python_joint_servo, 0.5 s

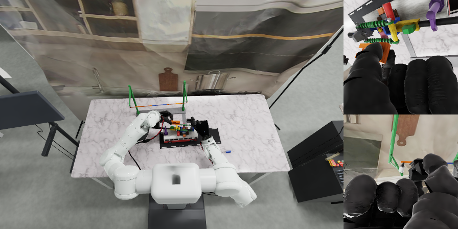R joints -100 -58 69 -103 -74 6 -44, 446 -121 264, 60 73 -32, -58 13 -81, 20, tips 5 -146 196, -5 -162 186, -12 -132 120, 20 -127 119, 24 -145 107. L joints 52 -55 -50 -110 25 33 -56, 444 13 255, -29 -76 -58, 86 5 -51, 8, tips -4 150 202, -2 159 188, -15 134 118, 3 130 110, 11 131 104. Camera -185 2 1382, 52 1 -85, -2 -100 -2
right.servo_j([-1.747, -1.007, 1.198, -1.794, -1.283, 0.112, -0.772])
right.gripper.move(0.020)
right.move_thumb(0.005, -0.146, 0.196)
right.move_index(-0.005, -0.162, 0.186)
right.move_middle(-0.012, -0.132, 0.120)
right.move_ring(0.020, -0.127, 0.119)
right.move_little(0.024, -0.145, 0.107)
left.servo_j([0.902, -0.966, -0.864, -1.911, 0.441, 0.575, -0.971])
left.gripper.move(0.008)
left.move_thumb(-0.004, 0.150, 0.202)
left.move_index(-0.002, 0.159, 0.188)
left.move_middle(-0.015, 0.134, 0.118)
left.move_ring(0.003, 0.130, 0.110)
left.move_little(0.011, 0.131, 0.104)

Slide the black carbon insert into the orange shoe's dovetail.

right.servo_j([-1.729, -1.029, 1.146, -1.716, -1.348, 0.106, -0.896])
right.gripper.move(0.000)
right.move_index(-0.006, -0.162, 0.186)
left.servo_j([0.901, -0.967, -0.863, -1.910, 0.442, 0.574, -0.971])
left.gripper.move(0.000)
left.move_ring(0.003, 0.130, 0.109)
